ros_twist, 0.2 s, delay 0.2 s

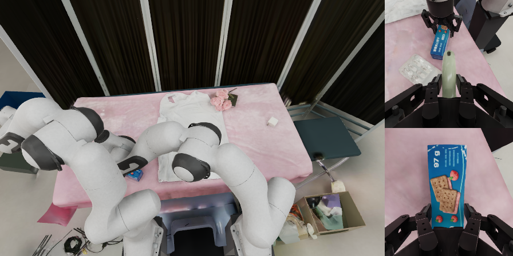R 310 379 31, -1 -1 -100, -90 43 0, 57. L 344 601 167, -14 -53 -83, -97 25 0, 28. Camera -185 11 1142, 56 -1 -83, -3 -100 -1

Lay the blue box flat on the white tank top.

right_twist: {linear: {x: -0.002, y: -0.001, z: 0.000}, angular: {x: 0.00, y: 0.00, z: 0.00}}
right_gripper: {position: 0.003}
left_twist: {linear: {x: 0.000, y: 0.000, z: 0.000}, angular: {x: 0.00, y: 0.00, z: 0.00}}
left_gripper: {position: 0.000}
